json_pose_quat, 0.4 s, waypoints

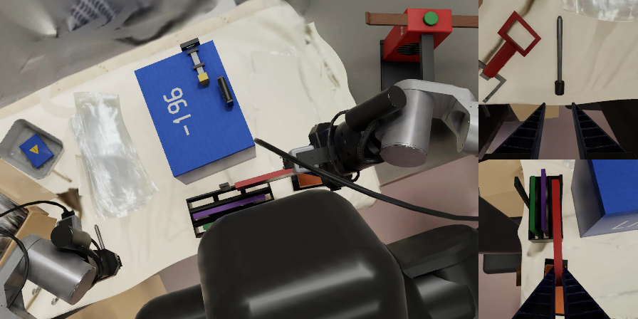R 228 -152 147, 2 53 -85, 100 -3 0, 11. L 152 303 41, -4 0 -100, 7 -100 -1, 39. Camera 125 9 1110, 16 -5 -99, -30 -95 0
{"right": {"position": [0.228, -0.152, 0.147], "rotation": [0.189, -0.692, -0.668, -0.197], "gripper": 0.011}, "left": {"position": [0.152, 0.303, 0.041], "rotation": [0.002, -0.999, -0.036, 0.021], "gripper": 0.039}}

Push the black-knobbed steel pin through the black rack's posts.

{"right": {"position": [0.228, -0.092, 0.134], "rotation": [0.196, -0.691, -0.666, -0.202], "gripper": 0.000}, "left": {"position": [0.148, 0.302, 0.001], "rotation": [0.000, -0.999, -0.036, 0.025]}}
